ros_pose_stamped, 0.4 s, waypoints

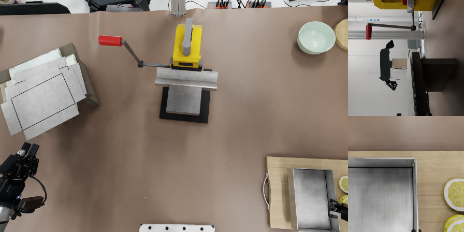R 206 -509 70, 21 -2 -98, -5 -100 1, 3. L 382 458 163, 95 -32 -3, -3 1 -100, 35. Camera 318 -35 833, 23 5 -97, 0 -100 -5
right_pose: {position: {x: 0.2063, y: -0.5088, z: 0.0704}, orientation: {x: 0.994, y: -0.025, z: 0.104, w: 0.008}}
right_gripper: {position: 0.0031}
left_pose: {position: {x: 0.3821, y: 0.4578, z: 0.1633}, orientation: {x: -0.416, y: 0.584, z: -0.566, w: 0.406}}
left_gripper: {position: 0.0354}

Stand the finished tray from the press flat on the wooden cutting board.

right_pose: {position: {x: 0.2074, y: -0.5099, z: 0.0697}, orientation: {x: 0.994, y: -0.022, z: 0.105, w: 0.008}}
right_gripper: {position: 0.0002}
left_pose: {position: {x: 0.3821, y: 0.4578, z: 0.1631}, orientation: {x: -0.416, y: 0.584, z: -0.567, w: 0.406}}
left_gripper: {position: 0.0359}
